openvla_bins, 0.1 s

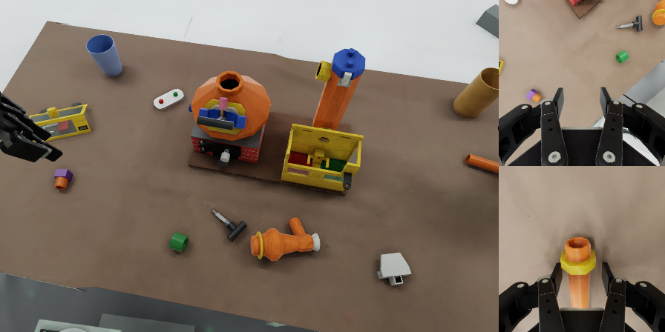R 681 17 834, -21 38 90, -42 80 -43, 52. L -337 -35 533, 24 38 89, 63 64 -44, 50. Camera 763, 1 -46 -89

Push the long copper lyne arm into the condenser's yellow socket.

128 128 128 128 128 128 152 128 128 128 128 128 128 146
